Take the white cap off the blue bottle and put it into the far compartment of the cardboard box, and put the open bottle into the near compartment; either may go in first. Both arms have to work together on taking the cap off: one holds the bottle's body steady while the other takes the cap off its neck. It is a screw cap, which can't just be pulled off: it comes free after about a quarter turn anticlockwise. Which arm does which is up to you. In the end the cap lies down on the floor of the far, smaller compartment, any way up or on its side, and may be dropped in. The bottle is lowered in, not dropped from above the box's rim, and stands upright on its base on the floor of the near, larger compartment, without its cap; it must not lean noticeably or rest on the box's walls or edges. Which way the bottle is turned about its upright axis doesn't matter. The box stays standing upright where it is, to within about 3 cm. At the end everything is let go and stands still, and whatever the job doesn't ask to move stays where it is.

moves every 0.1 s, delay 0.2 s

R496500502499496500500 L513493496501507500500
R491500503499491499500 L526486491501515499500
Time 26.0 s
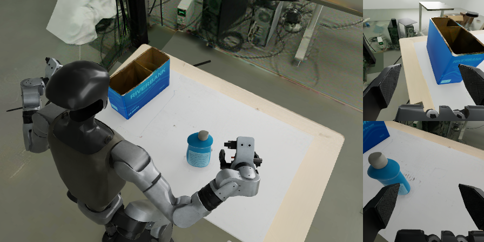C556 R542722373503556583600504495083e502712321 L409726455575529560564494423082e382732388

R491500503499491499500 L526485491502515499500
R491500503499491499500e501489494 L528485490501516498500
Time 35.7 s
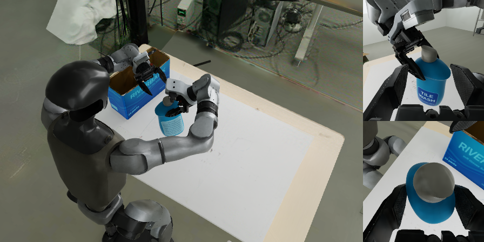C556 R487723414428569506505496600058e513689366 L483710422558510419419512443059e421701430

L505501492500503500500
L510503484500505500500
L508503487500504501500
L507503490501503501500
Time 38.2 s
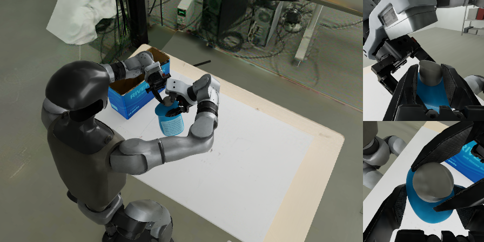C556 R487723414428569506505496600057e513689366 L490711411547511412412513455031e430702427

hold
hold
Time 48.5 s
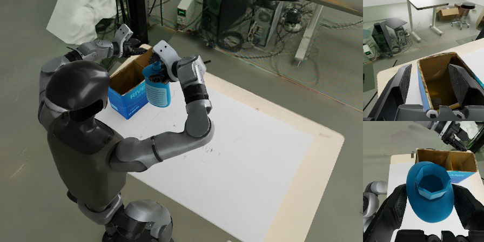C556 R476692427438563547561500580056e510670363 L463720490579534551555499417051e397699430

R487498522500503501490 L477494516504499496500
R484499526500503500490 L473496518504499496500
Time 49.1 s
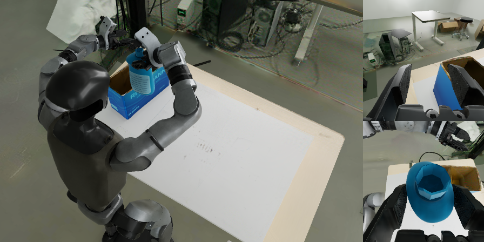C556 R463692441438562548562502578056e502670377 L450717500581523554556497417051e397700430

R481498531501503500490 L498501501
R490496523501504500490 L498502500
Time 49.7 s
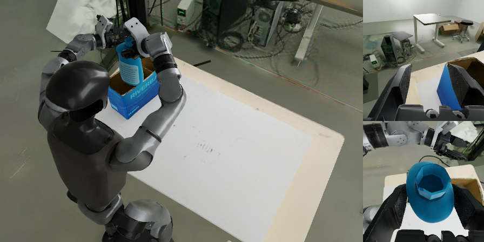C556 R454692452438561549565504576056e491671387 L449716500581521555556499417051e398700430

R499499512501502498490 L499502500
R499499510501502498490 L499503500
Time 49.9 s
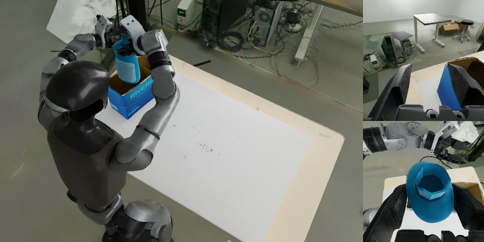C556 R452692454438561550565504576056e487671389 L449716500581521555556499417051e398700430

R501499509501502498490
R502499508501502497490
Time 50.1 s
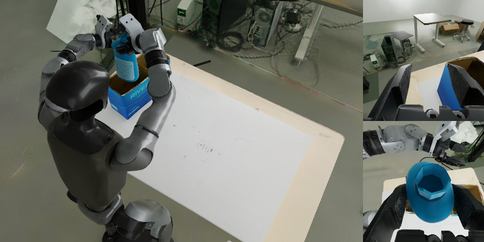C556 R450692456438560550565505575056e484671390 L449716500581522555556499417051e398700430

R501500508501501497490
R501500508502501497490
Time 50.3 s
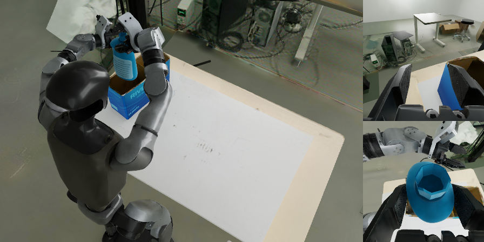C556 R449692457438560550566505575056e482671391 L448717500581522555556499417051e398700430

R504500506502501497490
R506499503501501497490
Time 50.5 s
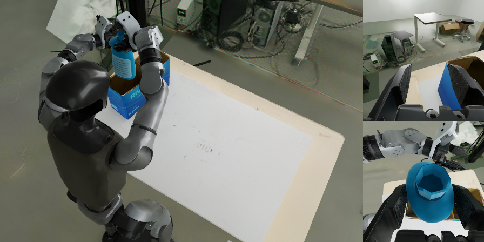C556 R448692458438560550566505575056e479671392 L448717500581522555556499417051e398700430

R505499501501501496490
R505500501501501496490
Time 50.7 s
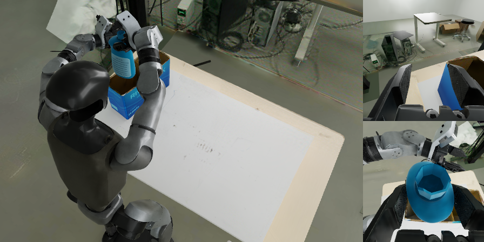C556 R448692459438559551566505575056e478671393 L448717500581522555556499417051e398700430

R505501501501501496490
R505501501501501497490
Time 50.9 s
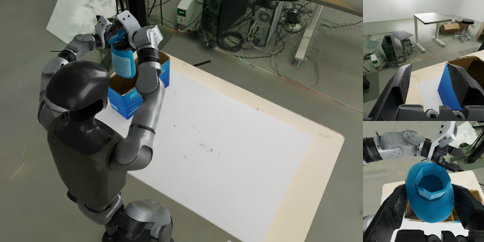C556 R448692459438560551566505575056e478671393 L448717500581522555556499417051e398700430

R504501500501500497490
hold
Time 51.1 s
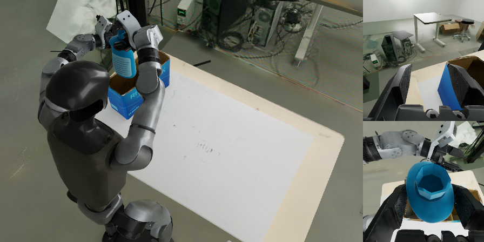C556 R449692459439560551566504575056e478671392 L448717500581522555556499417051e398700430

hold
hold
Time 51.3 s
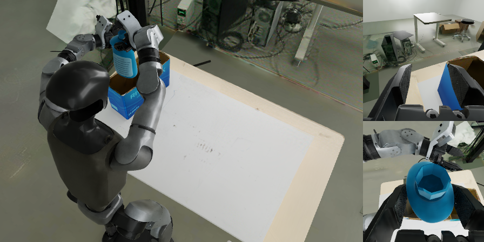C556 R449692459439561551566503575056e478671392 L448717500581522555556499417051e398700430

hold
hold
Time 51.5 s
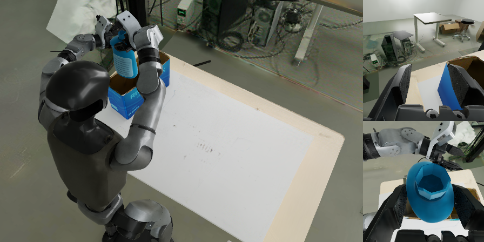C556 R449692459439561551566503575056e479671392 L448717500581522555556499417051e398700430

R500511500
R500523499499500501490
R497533498
R492535497499497502490
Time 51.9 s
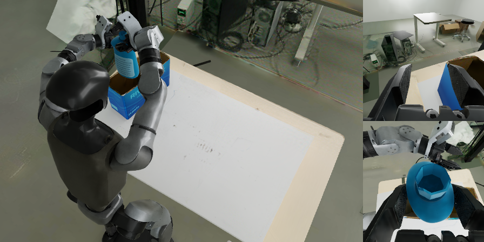C556 R452696460442562553568501574056e481673392 L448717500581522555556499417051e398700430

R491534498501495502490
R493534499501496502490
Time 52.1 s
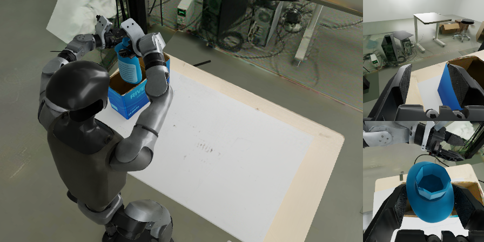C556 R451703459441563551567502574056e485676392 L448717500581522555556499417051e398700430

R495534500501496501490
R496534500501496501490
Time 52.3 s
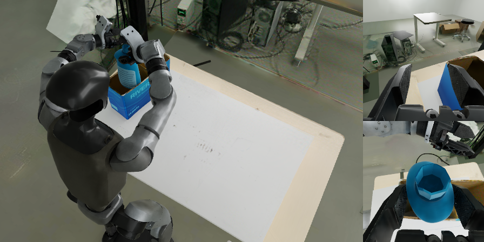C556 R450710459439562550566504575056e486681392 L448717500581522555556499417051e398700430

R495534501501496501490
R495531500502497501490
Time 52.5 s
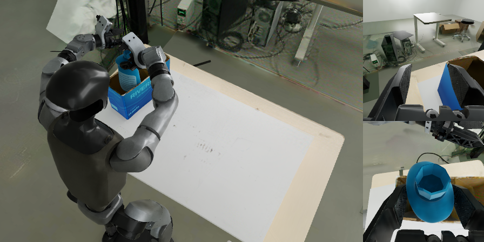C556 R451717459439562549564504576056e487685393 L448717500581522555556499417051e398700430

R496521501
R496516501501498501490
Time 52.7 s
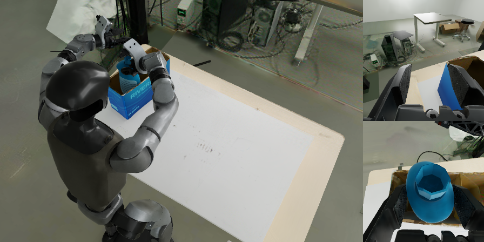C556 R450723458438562547563504578056e487688393 L448717500581522555556499417051e398700430

R495514500
R495515500
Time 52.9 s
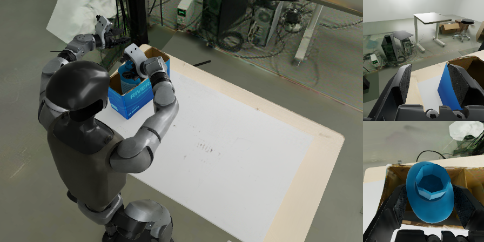C556 R451726459438562548563502578056e487691393 L448717500581522555556499417051e398700430

R497513499500498501490
R496510500
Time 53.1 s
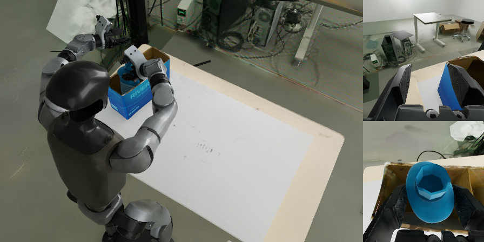C556 R450729459438562548562502578056e486692393 L448717500581522555556499417051e398700430

R495508499
R495508499
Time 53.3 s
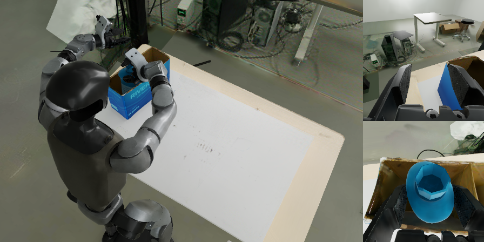C556 R450731459438562547562502579056e486693393 L448717500581522555556499417051e398700430

R496508499
R496507500
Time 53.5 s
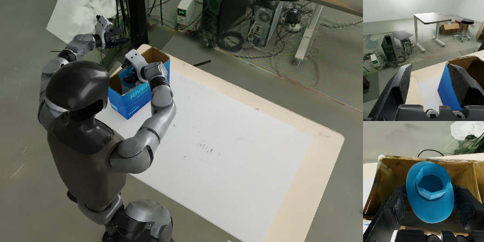C556 R450733459438562547562502579056e485694393 L448717500581522555556499417051e398700430

R495505499
R495503499
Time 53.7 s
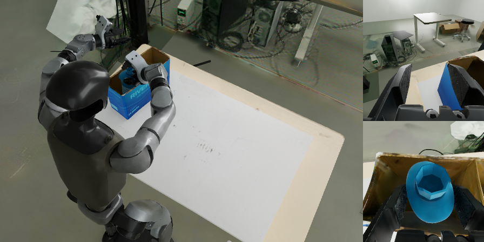C556 R451734459438562548562502579056e485695393 L448717500581522555556499417051e398700430

R495502498
R495502498
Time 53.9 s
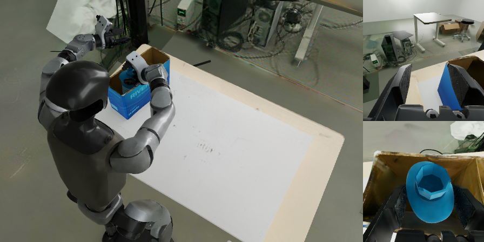C556 R451734459438562548562502579056e485695393 L448717500581522555556499417051e398700430

R495502498
R495502498
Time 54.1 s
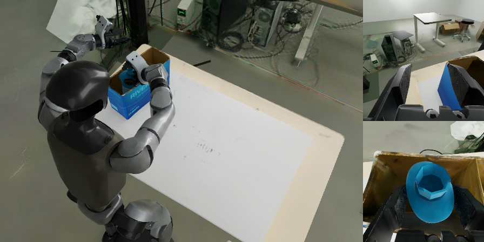C556 R451734459437562548562502579056e485695393 L448717500581522555556499417051e398700430

R495502498
R496502498
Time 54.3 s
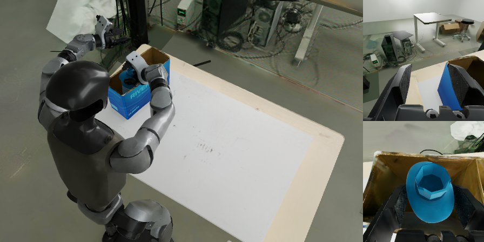C556 R450734459437562548562501579056e485695393 L448717500581522555556499417051e398700430

R496502498
R497502498
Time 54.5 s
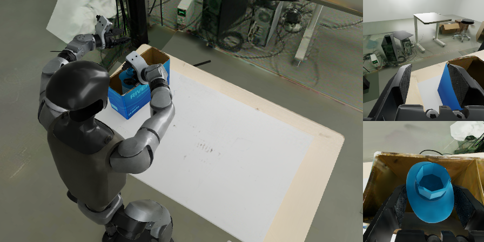C556 R450734459437561548562501579056e485696393 L448717500581522555556499417051e398700430

R497502498
R497502498
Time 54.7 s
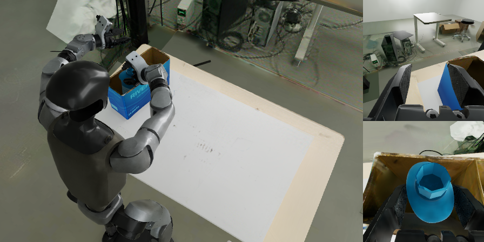C556 R450734460437561548562502579056e485696393 L448717500581522555556499417051e398700430

R498502498
R499501498
R499501498
R498501498
R499501499
hold
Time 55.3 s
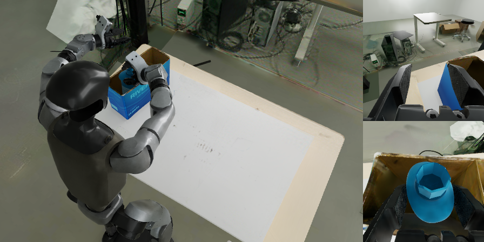C556 R450734459437561548562501579056e485696393 L448717500581522555556499417051e398700430

hold
R500501499500499500519
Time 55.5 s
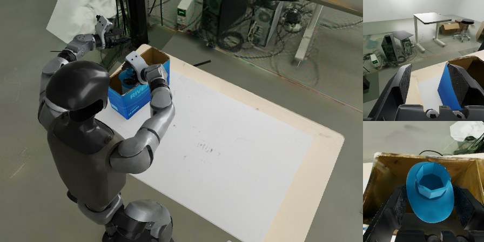C556 R450734459437561548562502579056e485696393 L448717500581522555556499417051e398700430

R500501499500499500519
R501500501501500500515
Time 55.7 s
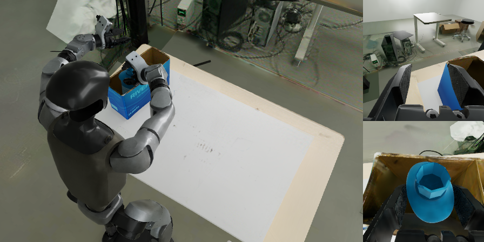C556 R450734459436561547561503579058e484696393 L448717500581522555556499417051e398700430

R507496506503502498500
R507496505503502498500
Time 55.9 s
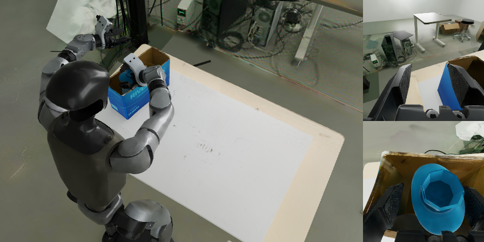C556 R448736457435561544559505580073e484696393 L448717500581522555556499417051e398700430

R505497504
R502498502
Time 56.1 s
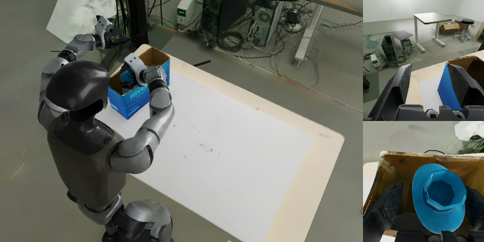C556 R449735458435561546560504580073e484696393 L448717500581522555556499417051e398700430

R507490496
R514482491
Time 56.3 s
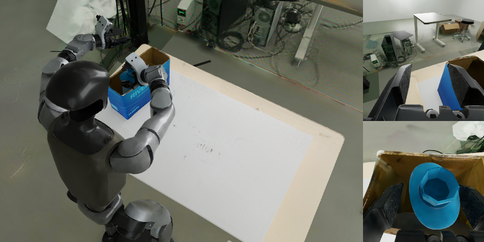C556 R449735459436561547561503579073e485696393 L448717500581522555556499417051e398700430

R517476484
R513473482
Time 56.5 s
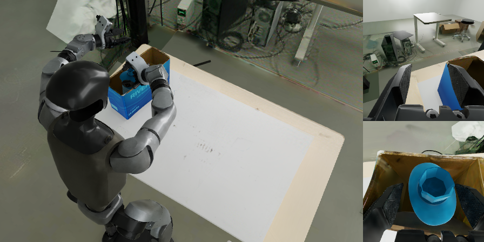C556 R453732458438562548561501579073e489694392 L448717500581522555556499417051e398700430

R515471479
R517469479499499502500
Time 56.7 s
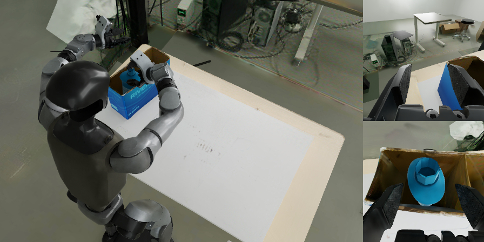C556 R458728455438562548561501579073e494691389 L448717500581522555556499417051e398700430

R520467476
R521465475499499503500
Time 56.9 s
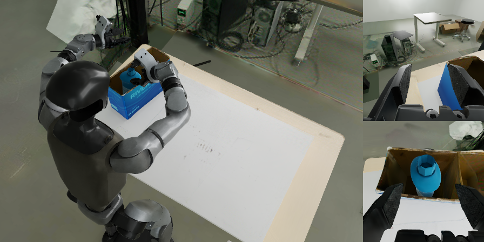C556 R463723452439562548562500578073e499688386 L448717500581522555556499417051e398700430

R512476483499498503500
R500488491500498503500
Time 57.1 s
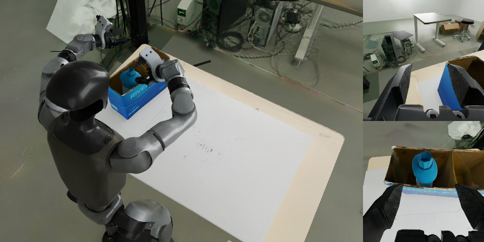C556 R468717448439562548563501578073e503685382 L448717500581522555556499417051e398700430

R495496497
R497496499
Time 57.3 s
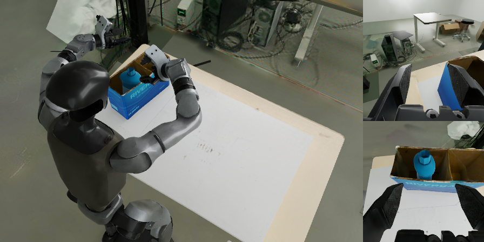C556 R469715446438562547561502579073e504684380 L448717500581522555556499417051e398700430

R499497501
R500497501
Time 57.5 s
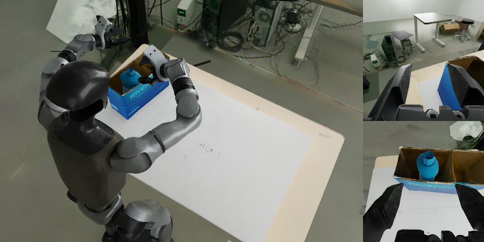C556 R468715445437562547561502580073e504684380 L448717500581522555556499417051e398700430

R499498500
hold
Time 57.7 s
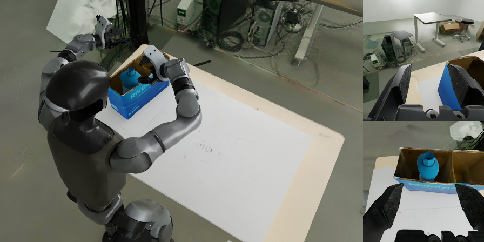C556 R468715446437561547561502580073e504684380 L448717500581522555556499417051e398700430

hold
hold
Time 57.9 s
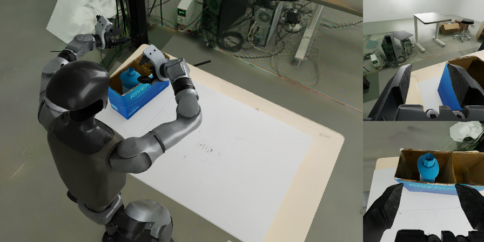C556 R468714446436561547561502579073e504684380 L448717500581522555556499417051e398700430

hold
hold
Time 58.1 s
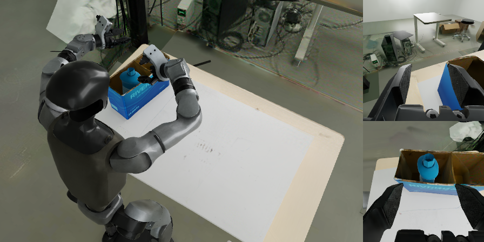C556 R468714446436561547561502579073e504684380 L448717500581522555556499417051e398700430

hold
hold
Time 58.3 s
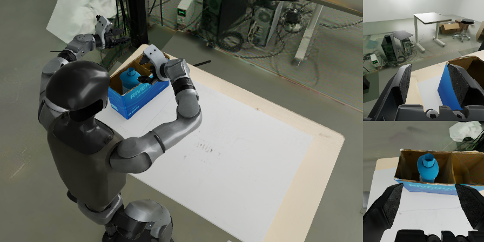C556 R468714446436561547561502579073e504684380 L448717500581522555556499417051e398700430

hold
hold
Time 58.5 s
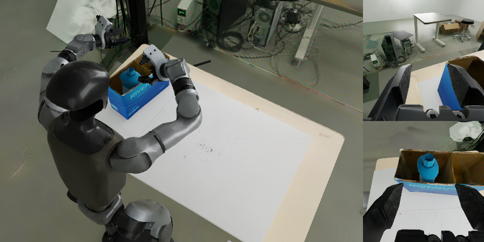C556 R468714446436561547561502579073e504684380 L448717500581522555556499417051e398700430

hold
hold
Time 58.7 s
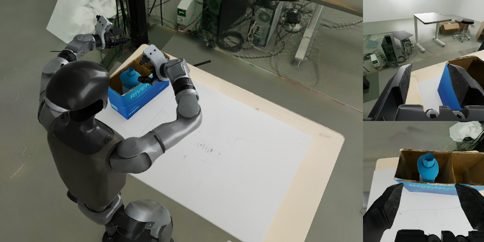C556 R468714446436561547561502579073e504684380 L448717500581522555556499417051e398700430

hold
hold
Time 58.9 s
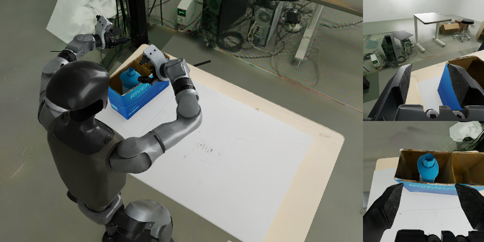C556 R468714446436561547561502579073e504684380 L448717500581522555556499417051e398700430

hold
hold
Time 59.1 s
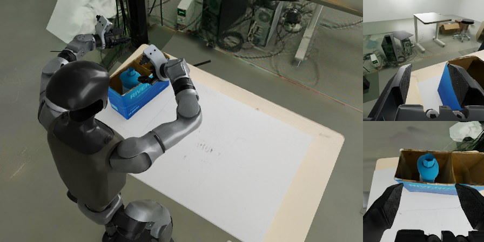C556 R468714446436561547561502579073e504684380 L448717500581522555556499417051e398700430

done
